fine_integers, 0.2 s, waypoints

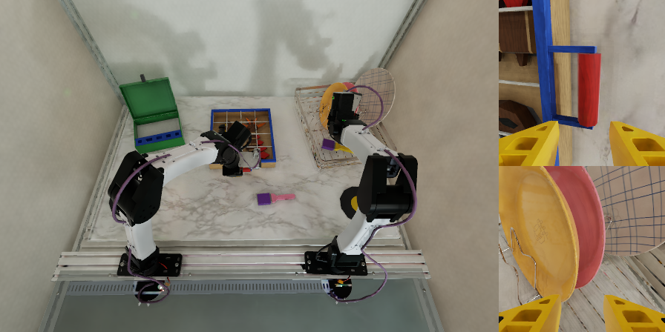R 490 -385 183, 68 -51 -53, -51 -85 16, 29. L 331 22 86, 26 -22 -94, -96 -4 -26, 34. Camera -116 -2 854, 51 -2 -86, -1 -100 2
48986,-38549,18312,23923,-5479,12382,2876,33138,2227,8617,-21723,21602,-5395,3397

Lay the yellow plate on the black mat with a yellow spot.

49481,-38627,18602,23555,-5657,12624,2774,32730,1868,9853,-21772,21762,-5745,3450
